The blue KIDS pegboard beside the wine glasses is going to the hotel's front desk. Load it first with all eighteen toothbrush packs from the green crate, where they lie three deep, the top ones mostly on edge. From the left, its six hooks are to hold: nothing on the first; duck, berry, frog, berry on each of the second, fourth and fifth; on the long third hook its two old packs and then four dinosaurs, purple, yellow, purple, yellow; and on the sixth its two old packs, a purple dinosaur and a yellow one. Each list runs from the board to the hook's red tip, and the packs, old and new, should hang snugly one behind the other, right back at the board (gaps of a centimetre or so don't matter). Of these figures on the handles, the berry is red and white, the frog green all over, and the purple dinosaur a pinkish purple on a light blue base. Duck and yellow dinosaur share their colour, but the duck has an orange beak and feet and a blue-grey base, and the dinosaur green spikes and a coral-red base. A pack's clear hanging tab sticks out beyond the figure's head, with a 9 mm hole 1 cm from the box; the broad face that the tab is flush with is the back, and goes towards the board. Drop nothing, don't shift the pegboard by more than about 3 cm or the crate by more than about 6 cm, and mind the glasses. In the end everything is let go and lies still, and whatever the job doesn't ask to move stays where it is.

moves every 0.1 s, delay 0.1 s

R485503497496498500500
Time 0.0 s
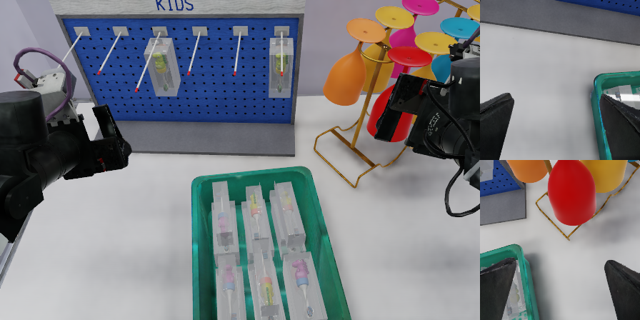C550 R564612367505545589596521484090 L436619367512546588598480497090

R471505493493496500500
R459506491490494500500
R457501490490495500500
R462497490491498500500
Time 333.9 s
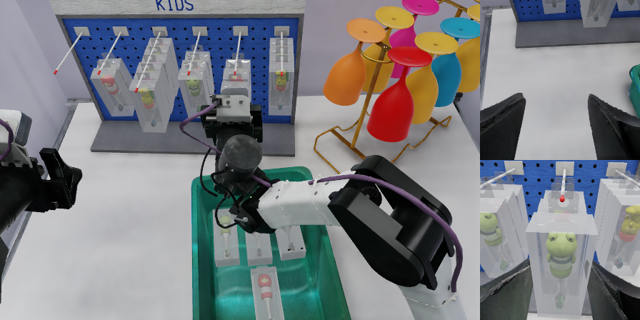C550 R492625401504476597600500496049 L420618357513526596599499486066

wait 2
R500500502
R500502505
R500501505
R499502504
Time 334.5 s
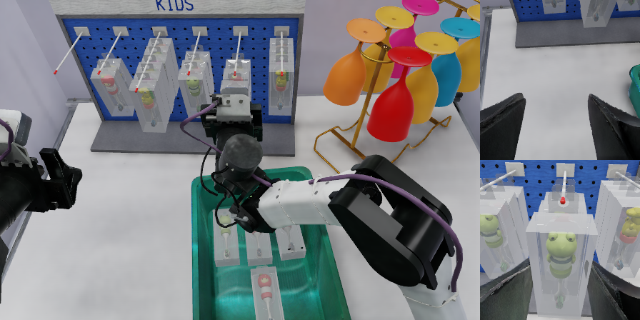C550 R492624401505475597600501495049 L420618357513526596599499486066

R498505503
R497507501
R498507501
R498507501
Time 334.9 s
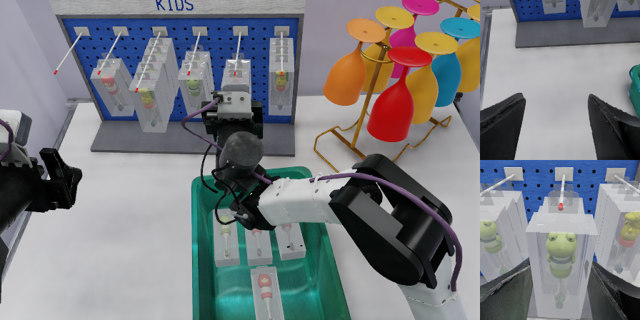C550 R492624402505475597600501495049 L420618357513526596599499486066

R498506501
R498505501
R499503500
hold
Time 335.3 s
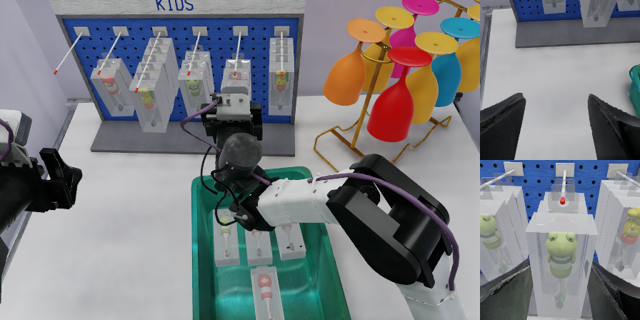C550 R492625402505476597600500495049 L420618357513526596599499486066

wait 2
R500500503
R500500506
R500499506
R501501505
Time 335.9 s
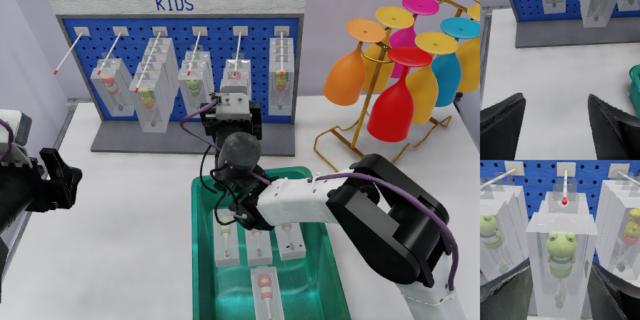C550 R492625403504476597600500496049 L420618357513526596599499486066

R502502504
R502502503
R501502502
R501501501
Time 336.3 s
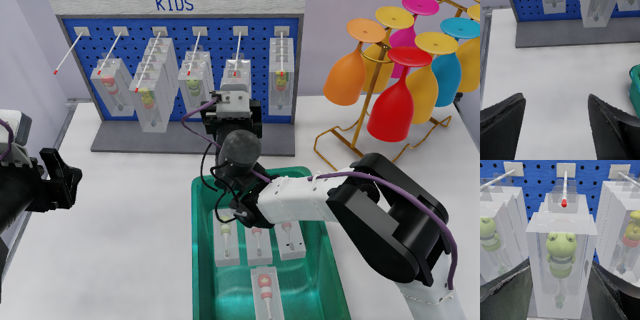C550 R492625404504476597600500496049 L420618357514526596599499486066

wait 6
R499502504
R499502509
R499503514
R500502516499499499490
R500502514
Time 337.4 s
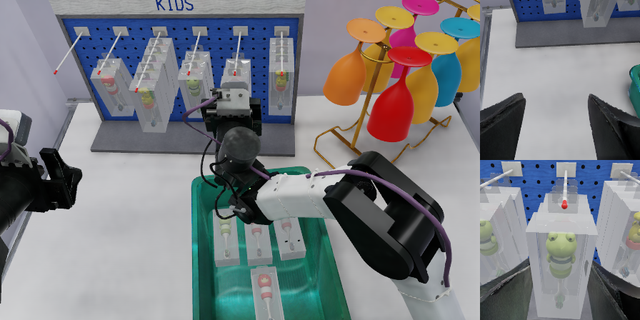C550 R492626408504476597600500495049 L420618357514526596599499486066

R500500512
R500499510
R500500509500500500490
R501500509
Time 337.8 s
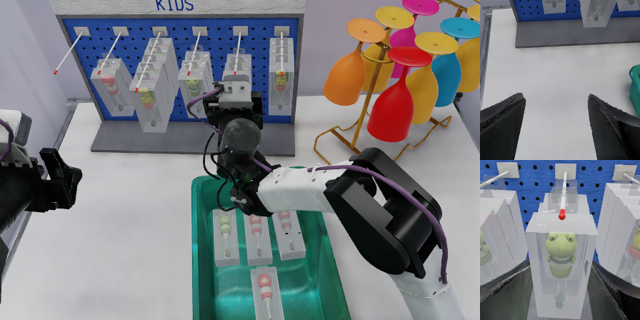C550 R493625410504476597600500496049 L420618357514526596599499486066

R501500509
R501501506
R501500503
hold
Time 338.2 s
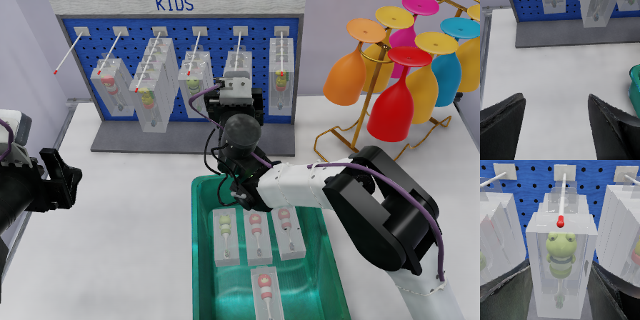C550 R493625413504476597600500496049 L420618357514526596599499486066

hold
hold
R500500500501500501518 L500500500500500500496
R500500500501500501518
R500499500501500501516
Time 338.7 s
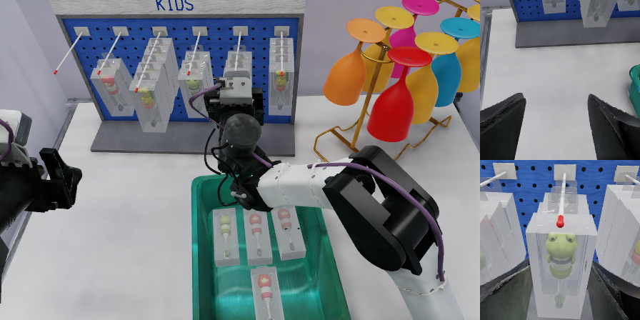C550 R493626413504477597600500496064 L420618357514526596599499486063

hold
hold
hold
hold
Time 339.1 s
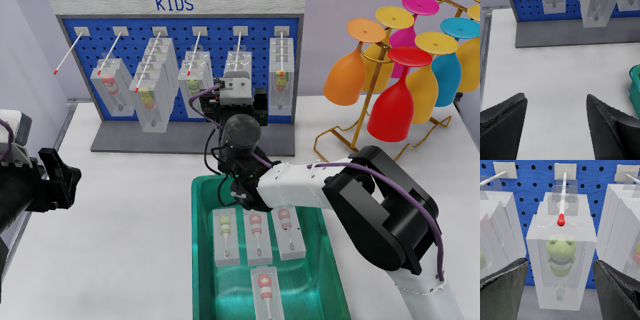C550 R493626413504476597600500496065 L420618357514526596599499486063

R500500490 L513507502494499501500
R499500480 L526515504487497501500
R498502476 L530517504485496502500
R500503469 L526519503481491502500
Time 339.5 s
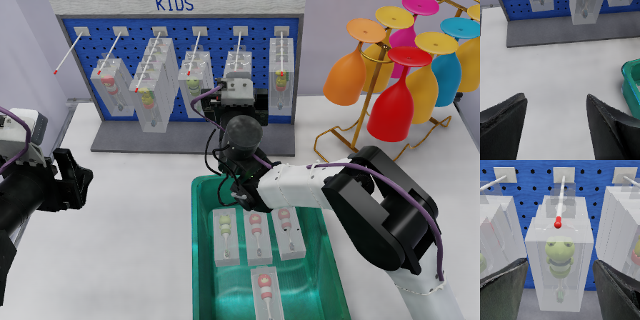C550 R494627411505476597600501496065 L430622358521533592598499479063

R498497462 L518517503481486503500
R500490463 L514512503483485503500
R509483463499502501500 L518512502483486504500
R518480463498502501500 L518515502482485504500
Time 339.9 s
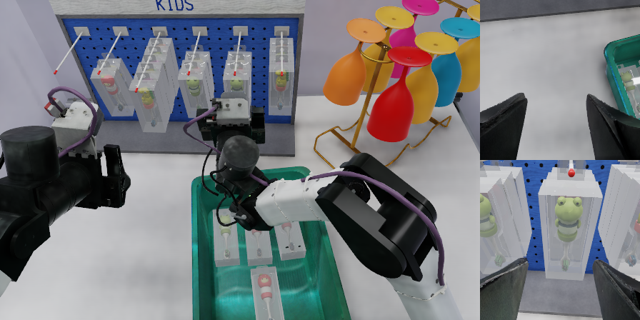C550 R491630402502478597600499498065 L441631360514554583599499484063

R522482467497502501500 L516510501485486504500
R530484468495501500500 L519510501485488503500
R535489469492500500500 L517511500484487503500
R539496469488500498500 L520510501484488503500
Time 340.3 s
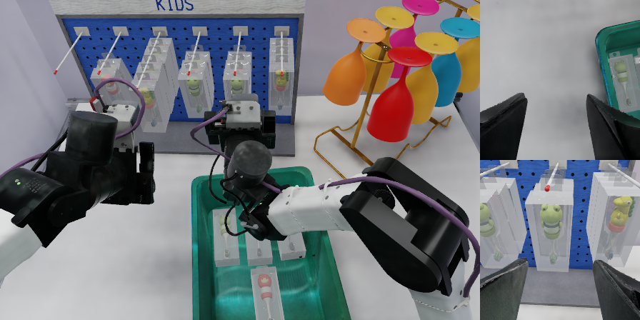C550 R499625394503481598600501497065 L450636361508568573599500490063

R542497470487500498500 L523511501484490503500
R543499472486499498500 L523513499484490504500
R547507474484500496500 L522513499484490504500
R536513482486500495500 L514507498488492504500
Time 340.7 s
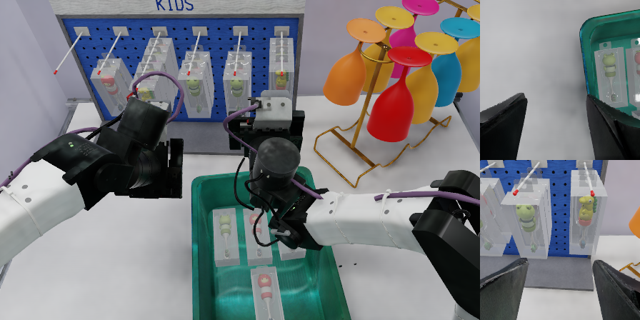C550 R511619386503489599600503497065 L461642362503579561600501495063

R534515481485499495500 L513507498488492504500
R534518478484498494500 L515507497487492504500
R542521474482497493500 L522508498485493504500
R535515478486498495500 L517507497488495504500
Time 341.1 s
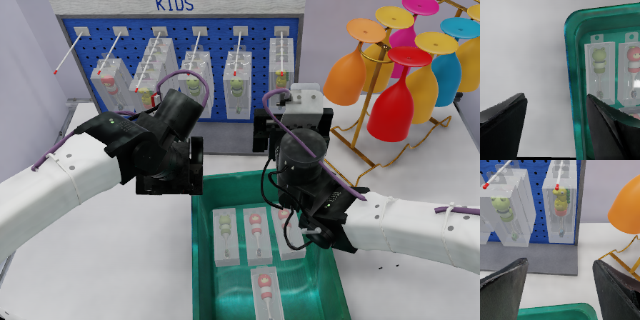C550 R521619381502499600600503498065 L468645364499586551600502499063

R536514477486498495500 L516510494486495504500
R535520477484498494500 L517509493485495504500
R542525473482498493500 L525509496483495504500
R535522477485499494500 L519508494486496504500
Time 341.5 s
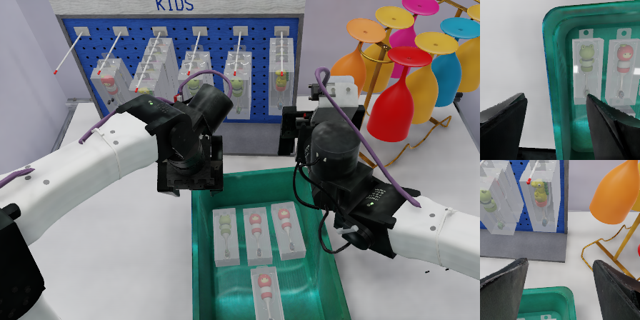C550 R531617376500508600600503500065 L476649366496591540600503503063

R535521476485498494500 L514511489486496504500
R535524475483498494500 L511511488486496504500
R543525473481498493500 L515511491486496504500
R534521476485498494500 L513509492488497504500
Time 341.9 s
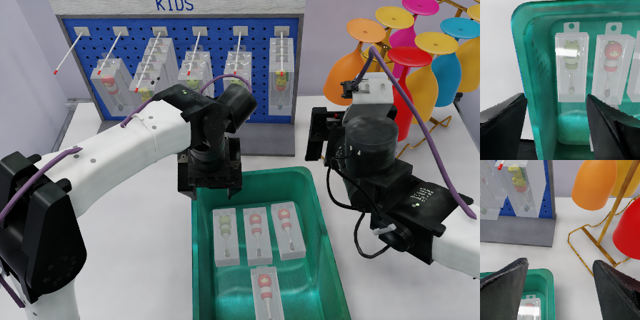C550 R540617372499517599600502500065 L481653366494595531600504505063

R533518474485497495500 L506513489490498504500
R532518474484497495500 L499514488493499504500
R540517473482497495500 L498515490495499504500
R531511477486498497500 L497515491495499504500
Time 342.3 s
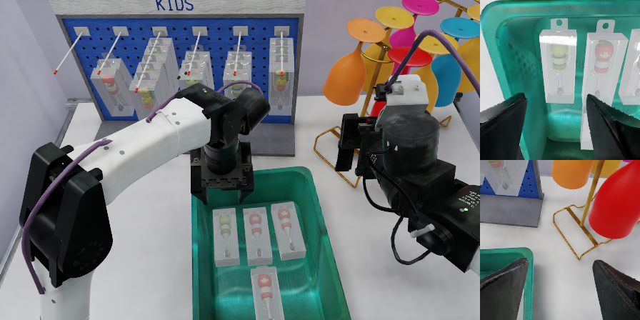C550 R551619366499528596600500501065 L484657365494597525600505506063

R529506475487496497500 L497522492496499504500
R529507474486495497500 L496526492496500504500
R534509472485495496500 L496527492497500504500
R529507475488496496500 L497522494498500504500
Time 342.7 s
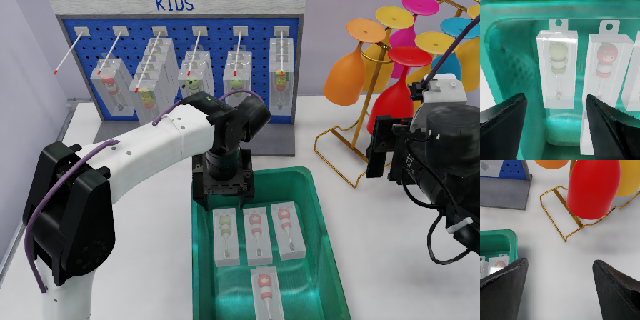C550 R563618360500538592600502499065 L484664364492597523600506506063

R520507476489494496500 L498519495499500503500
R515509479489493496500 L497517495499500503500
R516507481490495497500 L496516494498500504500
R515506483491495497500 L496514494498500504500
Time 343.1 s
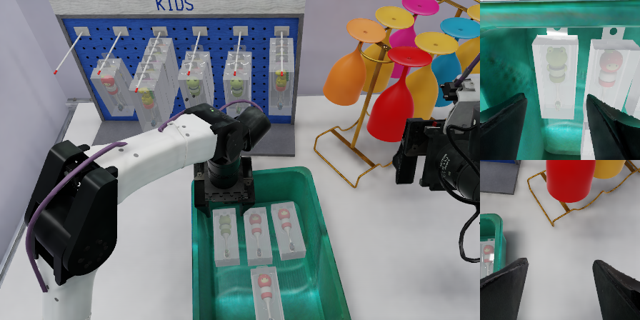C550 R570618355498545589600502501065 L484669364493597523600506506063

R510505484493495497500 L496512495498500504500
R508504485494495497500 L495511494498500504500
R506504487495496497500 L495511493498500504500
R506502488495496497500 L495510493498500504500
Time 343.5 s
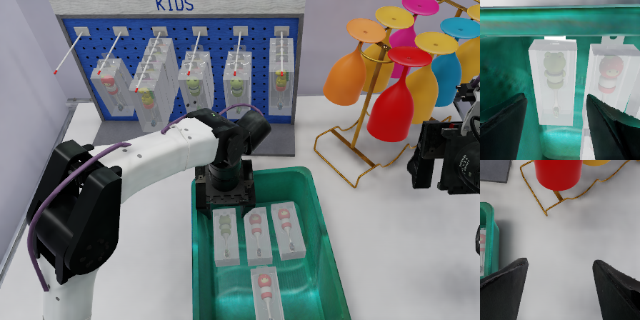C550 R573619353497549587600502503065 L485670365493597524600505506063

R507502488496497497500 L494510492497500504500
R508502489496497498500 L495509492497500504500
R505503490497498498500 L494509492497500504500
R502503492497497498500 L494508492497500505500
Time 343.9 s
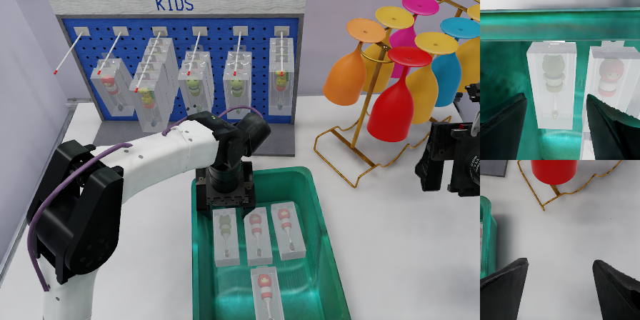C550 R575619351496551586600502503065 L485672365494597524600505506063

R499502493498497498500 L494506492497500505500
R499501494499498498500 L494505492497500505500
R500501494 L494504492497500504500
R501501494 L494504492497500504500
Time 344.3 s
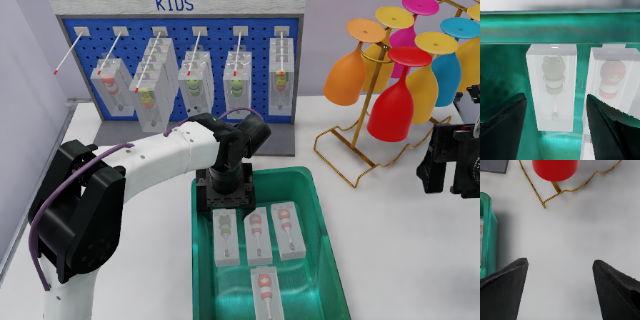C550 R575619351495552585600503505065 L485673365493597524600505506063

R501502495 L494504492497500504500
R501502497 L494503493497500504500
R501502498 L494502494498500504500
L494501496499500503500
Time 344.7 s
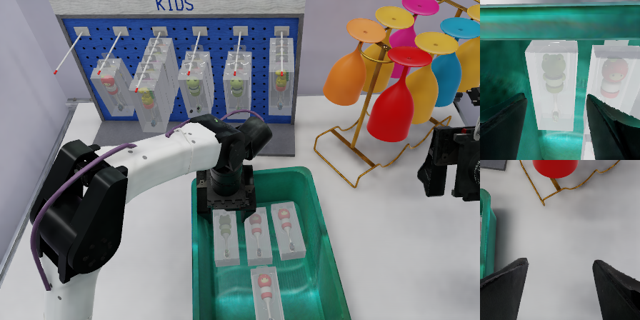C550 R575619350495552585600501506065 L484673363491597521600508506063

L496500498
L497499500
L499498501
L500497502
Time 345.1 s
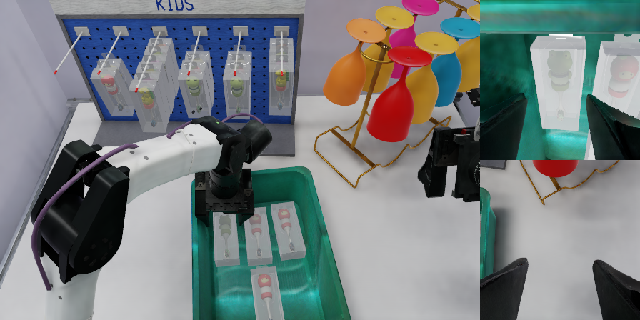C550 R575619350495552585600501506065 L483674363489597521599510506063

L501498502
L501498502
L501498501
L501498501
L501498501
L501498501
L501498501
L501499501
L502499501
L502502501
L502504502
L502509502
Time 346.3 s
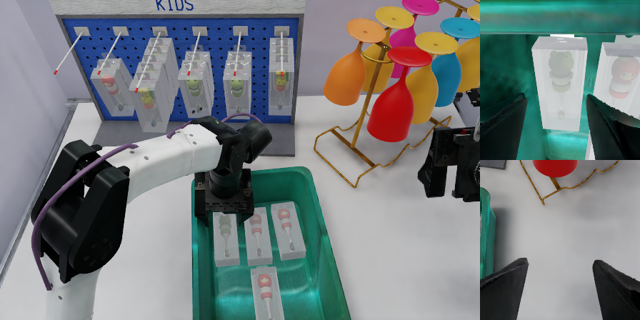C550 R575619350495552585600501506066 L483674363489597521599510506063

L502513502
L502516502
L502517502
L503516502
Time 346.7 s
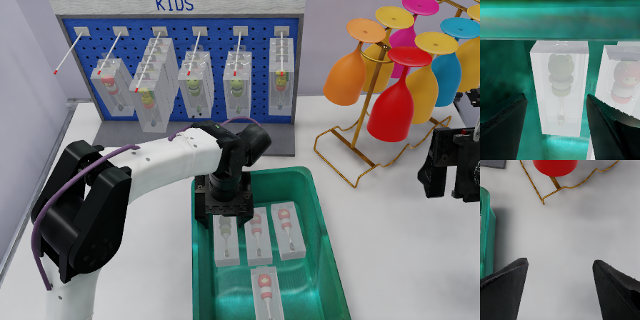C550 R575619350495553585600501506066 L483677363489597522599509506063

L503516502
L502516502
L501518501
L501517500
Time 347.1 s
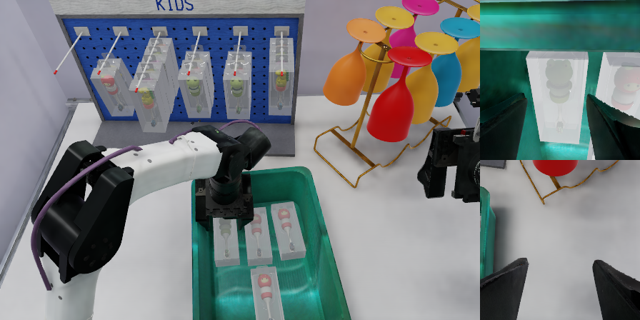C550 R575619350495553585600501506066 L483679363490597523599509506063

L501515500
L501512501
L502511501
L501510501
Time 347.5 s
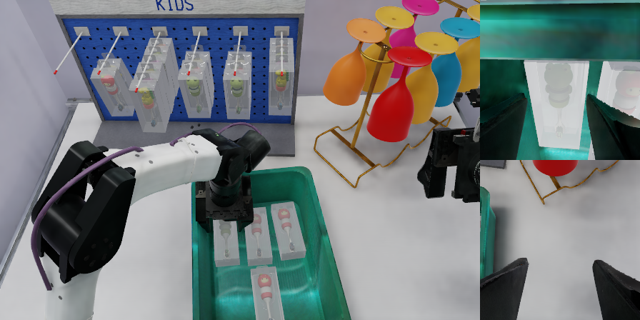C550 R575619350495553585600501506066 L483680363491597523599508506063

L500509500
L500506500
hold
hold
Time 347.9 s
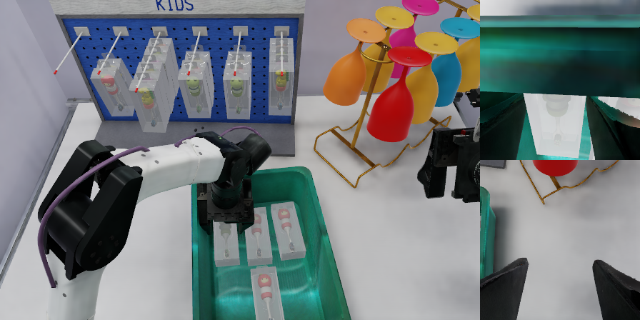C550 R575619350495553585600501506066 L483683363490597522599509506063

hold
hold
R500499501500500500495 L500500499499500500473
R500499501500500500495 L500500499499500500473
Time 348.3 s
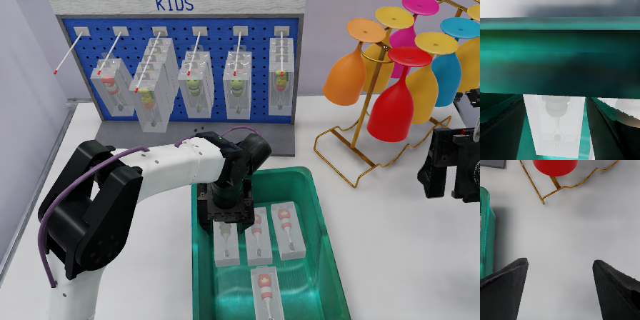C550 R575619350495553585600501506065 L483683363490597522599509506056

L500500499499500500480
L500499499499500500487
L500500499499500500487
L500500499499500500488
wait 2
L498490497498500501490
L496480494497500502490
R487506503496500499500 L497472495
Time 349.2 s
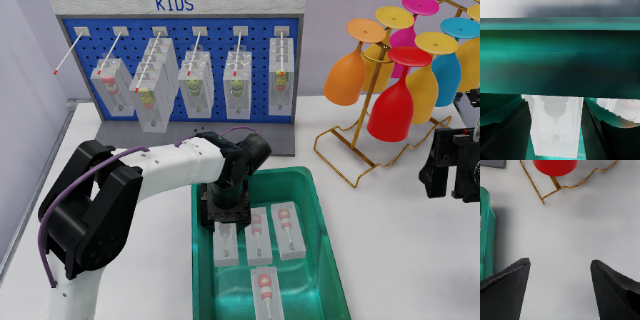C550 R575619350495553585600501506061 L483682362489597521599510506048

R474513506491499497500 L499465497
R463520508487500497500 L500462498
R473517507488502497500 L501467499
R479518506487506497500 L501462500
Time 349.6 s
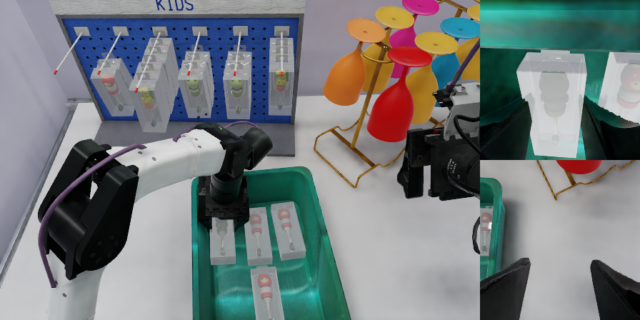C550 R563626353491562578599499512061 L482677361485597517599514506048

R479517504487507496500 L502455501503500498490
R471516505486506496500 L504446503504500497490
R475515503488504496500 L504452503505500496490
R478518502487505496500 L499453503507500496490
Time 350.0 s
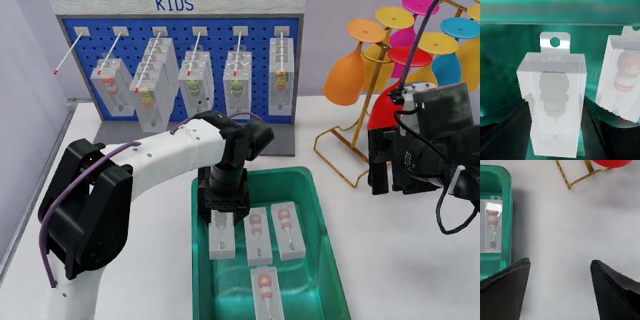C550 R554630356492571570599498512061 L483670362486597517599513506048

R478518501486506495500 L494454503508500496490
R470518503485505495500 L492449507511500495490
R475516501487503495500 L494452509511500495490
R477519499487504495500 L486452511514500495490
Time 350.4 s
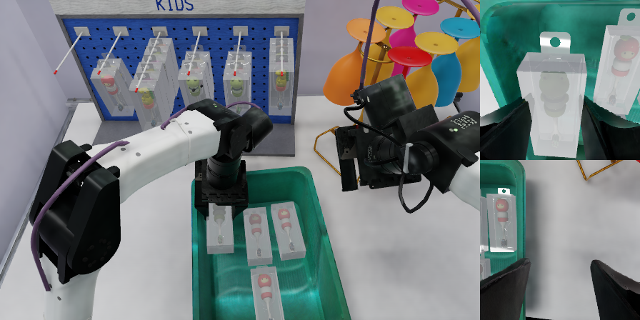C550 R545636359495579560599497512061 L482663361488597520599511506048

R477518498486504495500 L475455512516499497490
R469518501485503494500 L464456512519499497490
R475517499487502494500 L466464510516498499490
R477520497486503494500 L465467513518499499490
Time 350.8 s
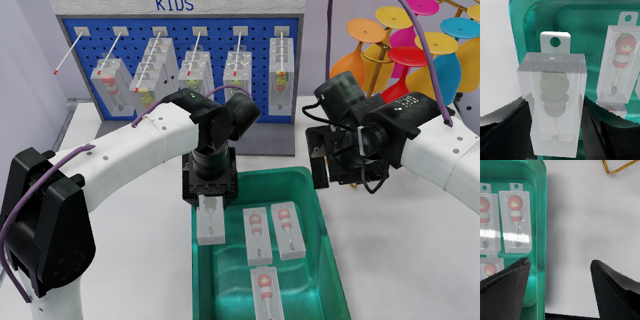C550 R535642363497586551599497512061 L475654362490595528599508509048

R477519495485503493500 L466469517520499499490
R469518499484502494500 L460471517522499499490
R475517496486501494500 L466471517520499499490
R479522492484501494500 L466467521523500498490
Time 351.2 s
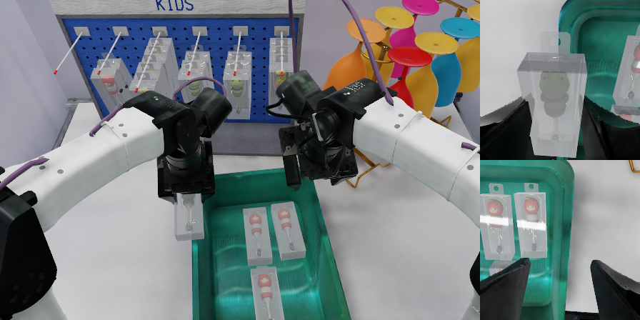C550 R525647366500591541599495511061 L465649363489592539599507512048

R480522489484501494500 L465468522525500499490
R476521492484501495500 L461471520524500500490
R480528490486500495500 L456468521527499500490
R489532485488500495500 L457464525530499500490
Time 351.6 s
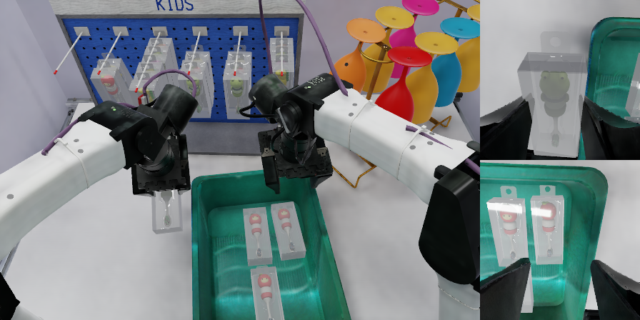C550 R518654369502595531599494512061 L455645365490585551599503513048

R497527484491500495500 L462468523528499500490
R500528486493500496500 L461469524529499501490
R501537487494500496500 L460469527531499501490
R502535488494500496500 L467473524527499502490
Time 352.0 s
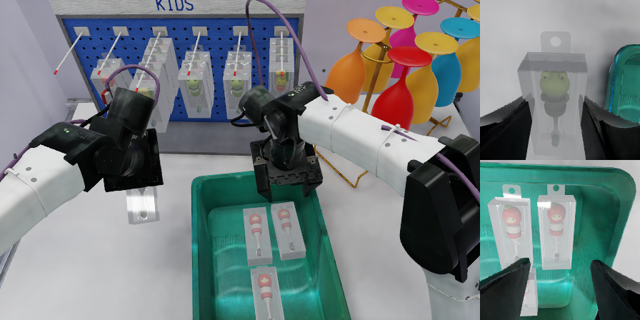C550 R517660368503596527599494512061 L443642368490574566599500515048

R501539489495500496500 L466471525530500502490
R499539491497500498500 L468468528533501502490
R500532491498500498500 L464472528536501503490
R500523490497500498500 L463471529538501503490
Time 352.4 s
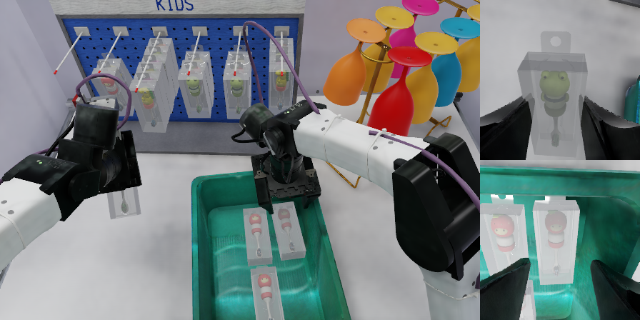C550 R517671366504597525599493512061 L432643371486561578598499519048

R499511492498500498500 L472467533541504504490
R499507492497500498500 L477464536542505504490
R501507490496500497500 L483458538543507505490
R502507488496500497500 L487452539545508506490
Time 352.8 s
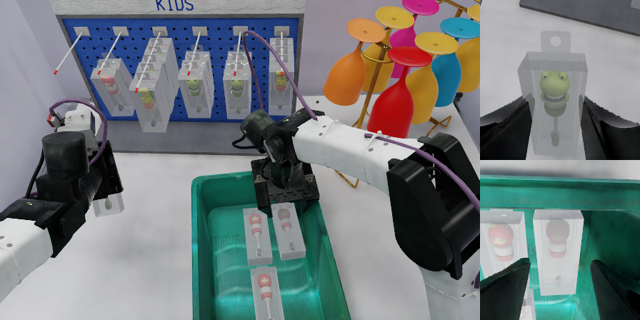C550 R516672367503596526599494511061 L423646377485542590598497518048

R502506489496500497500 L494445540545509507490
R504505490496500497500 L498443540544510507490
R505504492497500497500 L503434540544511508490
R505503494497500497500 L505426538545511508490
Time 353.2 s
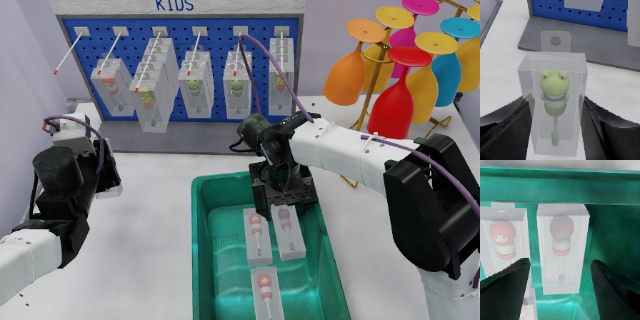C550 R516673365504597524599493512061 L422644390492514599600495508048

R504502496 L505431525537508507490
R502500498 L504437513531506506490
R501499500 L503437512528505505490
R500498502 L502441516526505505490
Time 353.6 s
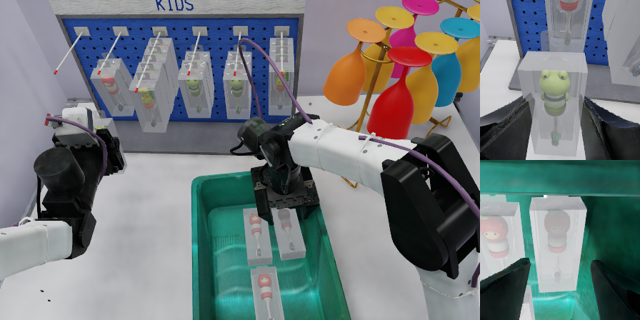C550 R517674364506597522599491512061 L424637395498497600600496502048

R499498502 L502449520523504505490
R499498502 L500449517521503505490
R499498502 L499447515520502504490
R499498502 L499449512519501504490
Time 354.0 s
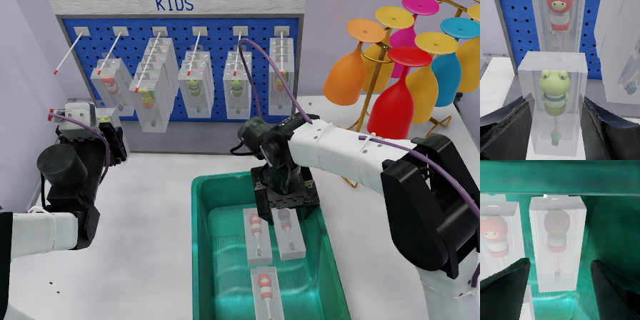C550 R517674364506597522599491512061 L425635400501491600600497499048

R499498502 L498454512517501503490
R499499502 L498459511516501503490
R500498502 L498460510515501503490
R499498502 L498459510515501503490
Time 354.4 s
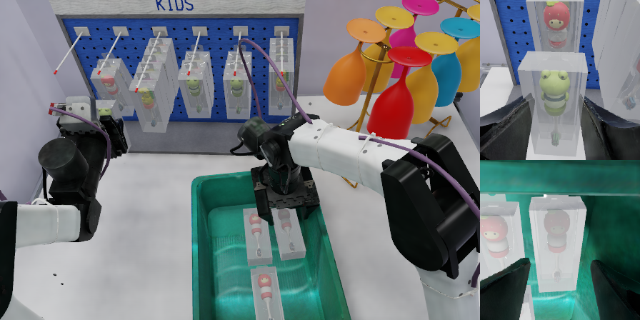C550 R517674364506597522599491512061 L425634403501489599600497498048

R499498502 L498458511515501503490
R499499502 L497459508515500503490
R499499502 L497460504514500503490
R499499502 L497461501514500503490
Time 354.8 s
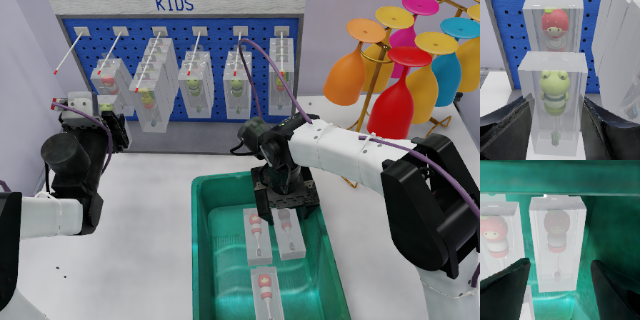C550 R517674364506597522599491512061 L425634406502488599600497498048

R500499502 L497461501514500503490
R500499501 L497461501514500503490
L497461501514500503490
L497463500513500503490
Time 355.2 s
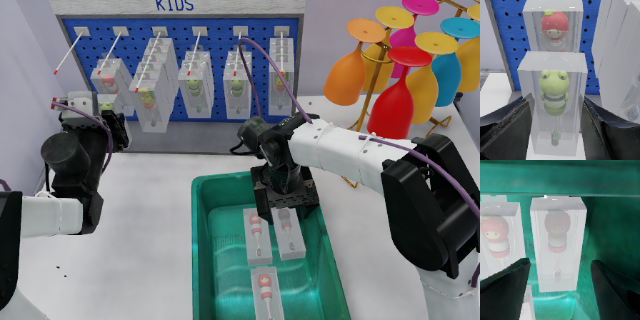C550 R517674364506597522599491512061 L425631406502485599600498498048

L497470499510500502490
L498480498507500501490
L500487497504500501490
L500491498
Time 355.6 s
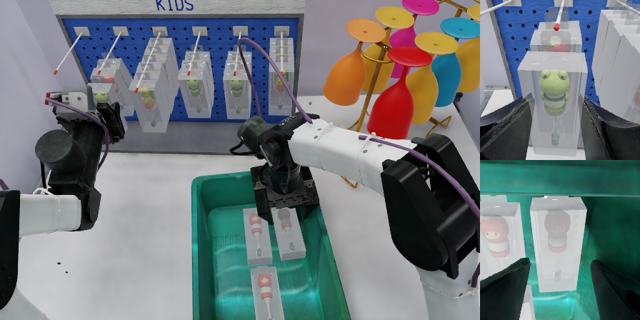C550 R517674364506597522599491512061 L425625407502478598600500498048

L501494498
L501497499
hold
L500503500
